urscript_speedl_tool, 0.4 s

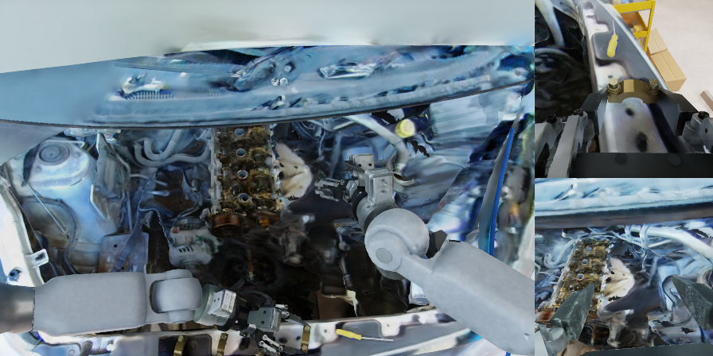R 144 844 507, -17 58 80, 98 1 21, 88. L 63 1012 184, 85 50 -17, -19 -1 -98, 54. Camera 1960, -1 87 50, 100 1 0

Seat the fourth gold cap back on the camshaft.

speedl(in_tool([0.000, 0.000, 0.000, 0.00, 0.00, 0.00]), a=5) # right
rq_move(0) # right
speedl(in_tool([0.050, -0.081, -0.108, 0.35, 0.00, -0.21]), a=5) # left
rq_move(150) # left
